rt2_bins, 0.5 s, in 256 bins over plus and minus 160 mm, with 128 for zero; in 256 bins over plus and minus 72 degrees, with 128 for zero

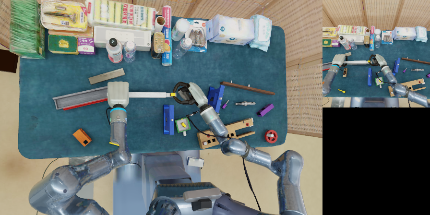R 437 35 168, -3 97 -25, 100 3 -1, 13, tips -15 99 110, -35 112 138, -40 78 98, -55 78 85, -68 79 71. L 439 237 115, 0 -26 -97, 100 0 0, 20, tips -7 99 113, 12 116 145, 17 79 86, 33 80 75, 51 81 70. Camera 352 246 948, 4 -20 -98, -1 -98 20

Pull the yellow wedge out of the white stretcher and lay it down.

0 128 128 142 128 128 128 255 128 128 128 128 128 128 128 128 128 128 128 128 128 128 128 128 126 128 128 128 128 255 128 128 128 128 128 128 128 128 128 128 128 128 128 128 128
